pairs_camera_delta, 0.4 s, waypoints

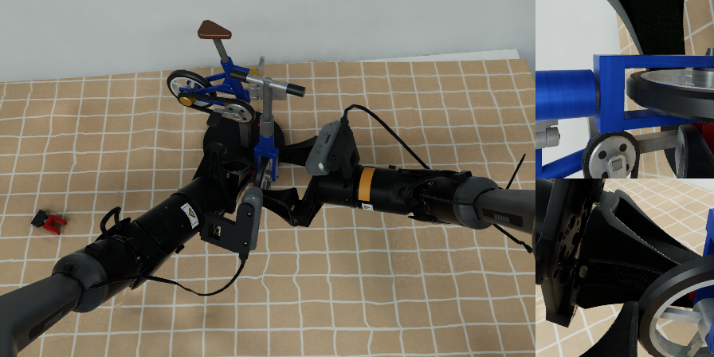R 4 -6 743, -90 -12 41, 37 -70 61, 79. L -35 -10 745, 53 -42 74, -12 82 56, 13. Camera 776, 0 -48 -88

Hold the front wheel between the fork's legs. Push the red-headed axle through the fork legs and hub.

R: rotation rx=-0.3 ry=+0.1 rz=-0.2 grip=-41 | L: position x=+3 y=+1 z=-1 rotation rx=+0.2 ry=-0.2 rz=+0.3 grip=+32
